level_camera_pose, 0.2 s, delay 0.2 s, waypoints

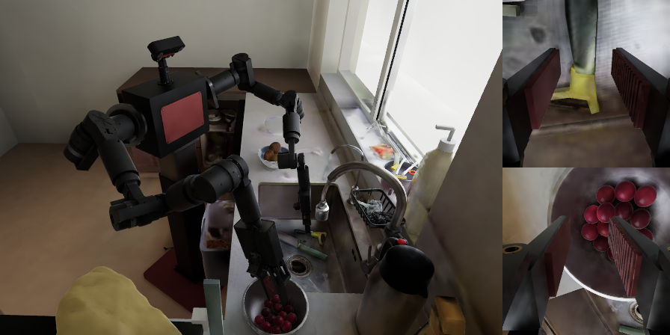R 64 695 445, 27 94 -21, -78 34 53, 31. L 260 1001 984, 17 98 -4, 20 0 98, 42. Camera 824, 0 57 82, 100 0 0
R516674361527594479422534553031 L565750496517598496520500598042

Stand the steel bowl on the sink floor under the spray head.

R516674362526594480422533553034 L551721498503600496527503596044
